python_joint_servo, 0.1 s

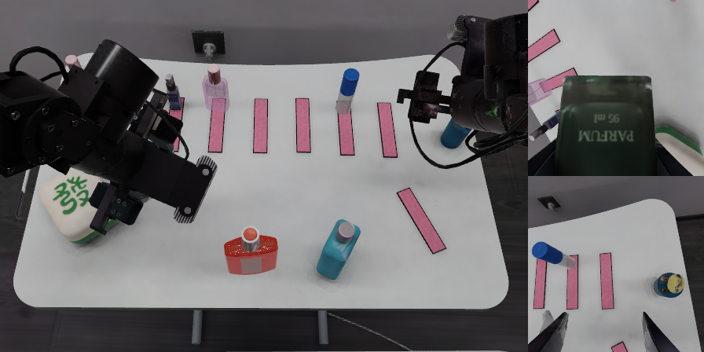R joints 10 85 47 -12 1 15, 380 -250 157, 62 8 -78, -7 -99 -15, 59. L joints -32 86 53 -35 -1 85, 279 128 145, 29 -19 -94, -84 42 -34, 62. Camera -5 -5 691, 45 -1 -89, 0 -100 1
right.servo_j([0.167, 1.492, 0.823, -0.202, 0.025, 0.257])
right.gripper.move(0.059)
left.servo_j([-0.566, 1.493, 0.922, -0.611, -0.022, 1.479])
left.gripper.move(0.062)

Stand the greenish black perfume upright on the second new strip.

right.servo_j([0.137, 1.425, 0.617, 0.036, 0.083, 0.164])
right.gripper.move(0.060)
left.servo_j([-0.620, 1.579, 1.065, -0.633, -0.123, 1.612])
left.gripper.move(0.051)
